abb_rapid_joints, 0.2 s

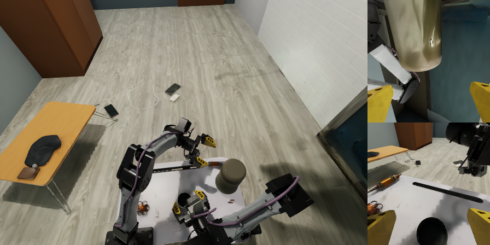R joints 109 62 22 -27 77 65, 102 -23 137, 90 39 -20, 40 -92 2, 86. L joints -34 122 90 -37 82 -112, 272 -148 176, -51 -85 -13, 86 -51 -1, 94. Camera -92 -10 881, 62 -4 -78, -9 -100 -2
T_ROB_R: MoveAbsJ [108.5,61.6,21.7,-27.1,77.5,65.4], vmax, fine, tool0;
T_ROB_R: g_MoveTo 86.2;
T_ROB_L: MoveAbsJ [-33.5,121.9,90.3,-36.6,82.2,-112.2], vmax, fine, tool0;
T_ROB_L: g_MoveTo 93.9;

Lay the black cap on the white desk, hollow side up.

T_ROB_L: MoveAbsJ [-33.3,120.6,90.1,-37.8,80.0,-112.3], vmax, fine, tool0;
T_ROB_L: g_MoveTo 94.4;
